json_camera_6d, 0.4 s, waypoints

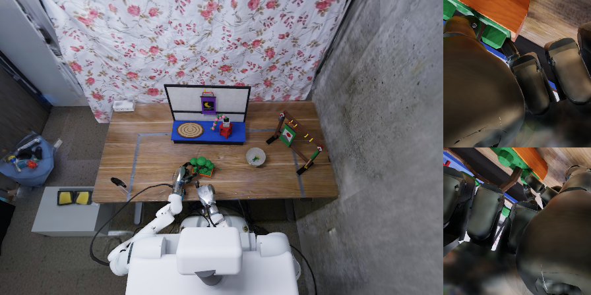R -122 233 1331, -31 -3 95, 9 99 6, 48, tips -3 -142 241, -1 -201 242, 9 -149 145, 31 -152 139, 49 -153 126. L -157 130 1446, 76 -22 61, -56 -69 45, 29, tips -33 152 226, -32 191 223, -17 159 128, 3 162 122, 21 171 111. Camera 1379, 1 -48 -88
{"right": {"position": [-0.122, 0.233, 1.331], "rotation": [0.947, -0.109, 0.302, 0.094, 0.994, 0.063], "gripper": 0.048, "thumb": [-0.003, -0.142, 0.241], "index": [-0.001, -0.201, 0.242], "middle": [0.009, -0.149, 0.145], "ring": [0.031, -0.152, 0.139], "little": [0.049, -0.153, 0.126]}, "left": {"position": [-0.157, 0.130, 1.446], "rotation": [-0.325, 0.688, 0.649, -0.563, -0.692, 0.451], "gripper": 0.029, "thumb": [-0.033, 0.152, 0.226], "index": [-0.032, 0.191, 0.223], "middle": [-0.017, 0.159, 0.128], "ring": [0.003, 0.162, 0.122], "little": [0.021, 0.171, 0.111]}}

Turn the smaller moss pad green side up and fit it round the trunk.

{"right": {"position": [-0.123, 0.233, 1.331], "rotation": [0.947, -0.107, 0.302, 0.092, 0.994, 0.063], "gripper": 0.051, "thumb": [-0.002, -0.143, 0.241], "index": [-0.001, -0.200, 0.242], "middle": [0.009, -0.149, 0.145], "ring": [0.031, -0.152, 0.139], "little": [0.049, -0.153, 0.126]}, "left": {"position": [-0.173, 0.129, 1.424], "rotation": [-0.325, 0.689, 0.648, -0.562, -0.691, 0.454], "gripper": 0.032, "thumb": [-0.033, 0.152, 0.226], "index": [-0.032, 0.191, 0.224], "middle": [-0.017, 0.158, 0.128], "ring": [0.003, 0.162, 0.122], "little": [0.021, 0.171, 0.111]}}
